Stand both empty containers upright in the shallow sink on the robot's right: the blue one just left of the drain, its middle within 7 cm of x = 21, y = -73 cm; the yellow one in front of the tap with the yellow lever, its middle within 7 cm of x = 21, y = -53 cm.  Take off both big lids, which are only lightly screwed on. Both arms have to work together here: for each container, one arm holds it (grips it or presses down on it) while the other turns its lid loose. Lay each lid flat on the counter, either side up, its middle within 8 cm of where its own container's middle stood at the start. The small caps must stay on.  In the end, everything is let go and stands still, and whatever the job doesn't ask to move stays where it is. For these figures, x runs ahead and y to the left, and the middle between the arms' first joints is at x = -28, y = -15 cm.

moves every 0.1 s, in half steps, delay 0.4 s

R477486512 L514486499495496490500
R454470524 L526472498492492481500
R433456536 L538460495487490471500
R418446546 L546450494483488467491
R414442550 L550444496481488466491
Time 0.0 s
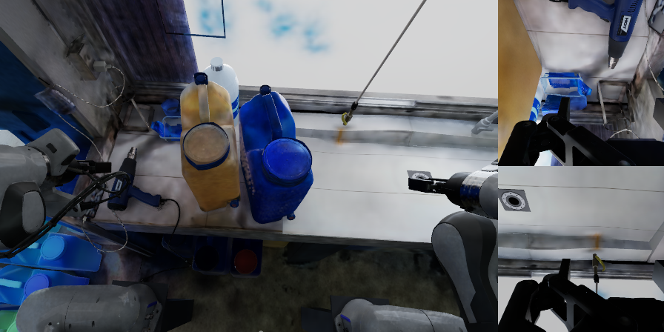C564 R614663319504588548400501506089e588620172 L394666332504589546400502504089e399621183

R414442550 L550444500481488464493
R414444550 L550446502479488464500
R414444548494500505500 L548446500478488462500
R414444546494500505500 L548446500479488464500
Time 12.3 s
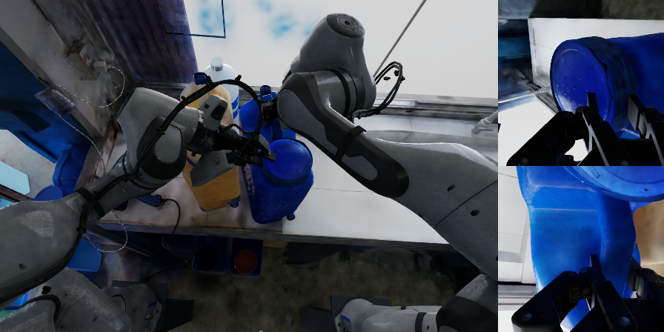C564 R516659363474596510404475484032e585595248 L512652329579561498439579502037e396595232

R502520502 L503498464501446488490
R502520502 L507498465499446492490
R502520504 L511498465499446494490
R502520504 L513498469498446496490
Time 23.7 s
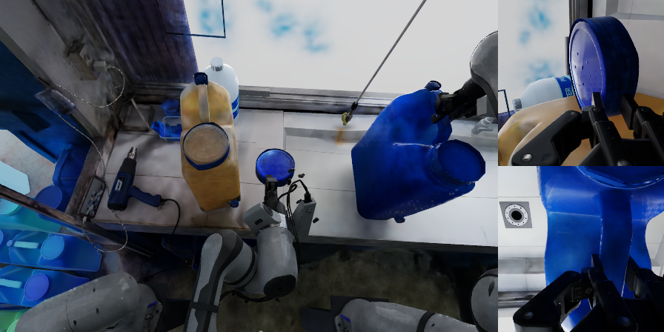C564 R631652360493600504401493508029e598594243 L514695334500547588496588453027e450652182

R568512500489496493490 L491568529503496494490
R556520501489496493490 L493568531505496493490
R550530502489496493490 L495580533505496493490
R543526504489496493490 L493562535506496495490
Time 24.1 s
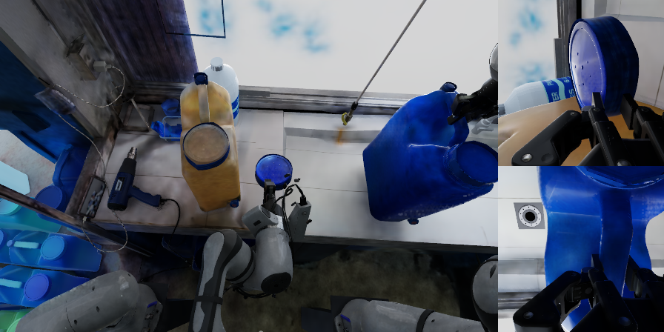C564 R642652359494600503401494508029e600595246 L514707335501548588496588452027e453654185

R535530511489496493490 L493564537508494495490e538574519
R528534520489494493490 L491568539508494495490e536584519
R524538526490494495490 L494580541508496495490
R522530524491496495490 L492562541510496497490
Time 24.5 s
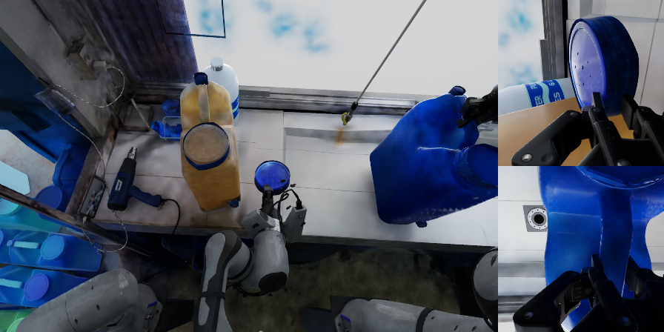C564 R649655358494600502401494509029e602595249 L514719335502550587496587450027e457657187

R525528534488496495490 L490566543510496499490
R526526542486496495490 L490568543510496497490
R524526544484496497490 L489564539510496495490
R525532550482496498490 L489562539510496495490e520586518
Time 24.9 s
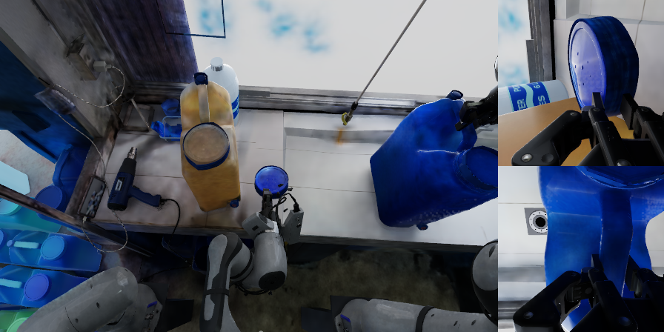C564 R651660359494600499401494508029e603596252 L515730336502551586497586449027e460662189

R525536552480496500490 L487552537510496495490e515582515
R522536548480496500490 L487538537510496497490
R517530535482496500490 L487532535510496497490
R512522523486496499490 L485528535508496497490
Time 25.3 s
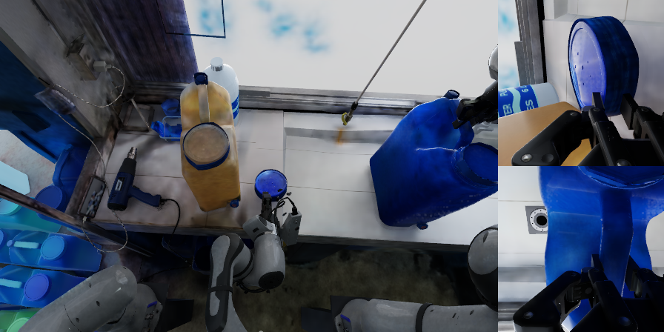C564 R653662363494600497400494508029e605598257 L515741337502550586497586450027e463669191

R509516511488496499490 L485526535508496495490
R506512503490496499490 L483518534508496495490
R506510501490496501490 L483514534508494495490
R506510499490496501490 L483514534508494495490
